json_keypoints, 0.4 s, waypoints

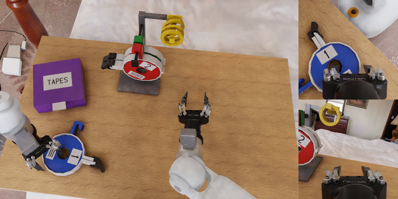R 618 -110 202, 97 -2 -26, 3 -98 19, 59. L 336 321 115, -16 -20 -97, -78 62 0, 67. Camera 151 -32 1072, 44 7 -90, 17 -99 0
{"right": {"points": [502.6, -107.5, 233.6, 617.2, -70.9, 195.0, 619.8, -148.1, 210.0]}, "left": {"points": [354.7, 344.9, 230.7, 301.4, 347.7, 114.7, 369.7, 293.5, 114.7]}}

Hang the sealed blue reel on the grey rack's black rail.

{"right": {"points": [503.6, -126.4, 236.7, 618.4, -88.7, 199.1, 621.2, -167.0, 213.7]}, "left": {"points": [354.4, 345.1, 230.4, 300.7, 348.1, 114.4, 369.6, 293.2, 114.5]}}
